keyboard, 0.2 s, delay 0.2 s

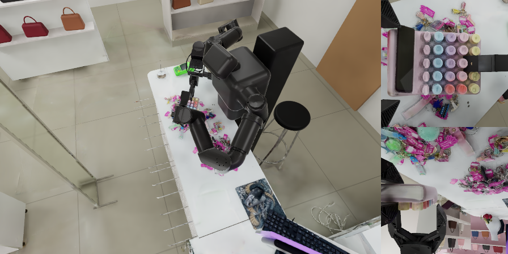R -3 1072 932, -20 36 -91, -5 -93 -35, 27. L -27 1100 817, 10 84 53, 97 2 -23, 103. Camera 1226, 0 83 56, 100 0 0

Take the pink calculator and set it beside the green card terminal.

R> x27 L> r4 s2
